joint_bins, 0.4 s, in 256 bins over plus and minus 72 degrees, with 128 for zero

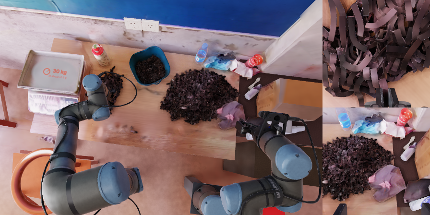R joints -72 -54 -111 -78 83 16, 372 -329 425, 49 -1 -87, -1 -100 0, 87. L joints -66 -96 -123 -53 90 -23, 458 331 75, 0 0 -100, 73 -68 0, 10. Camera 210 3 1254, 21 3 -98, 13 -99 0

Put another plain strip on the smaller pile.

128 128 128 128 128 128 255 133 119 133 133 128 125 74
